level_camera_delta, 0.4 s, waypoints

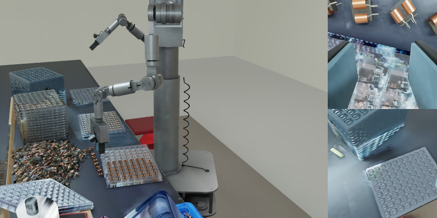R -480 480 2569, -72 69 5, 5 -3 100, 82. L -316 832 1694, -1 100 -4, -47 3 88, 37. Base. Camera 885, 0 34 94, 100 0 0

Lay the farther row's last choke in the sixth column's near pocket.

R500500500500500500500 L431483552503553497501
